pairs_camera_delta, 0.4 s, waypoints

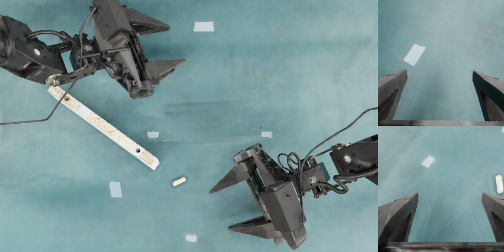R 57 136 736, -83 41 38, -45 -89 0, 61. L -31 -139 781, 85 -24 46, 39 89 -26, 61. Camera 797, -1 -22 -98

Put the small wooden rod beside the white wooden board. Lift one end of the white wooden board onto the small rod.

R: position x=-18 y=-17 z=+0 rotation rx=-3.1 ry=+3.1 rz=+1.0 grip=-11 | L: position x=-25 y=+6 z=-13 rotation rx=+0.2 ry=+0.6 rz=+7.6
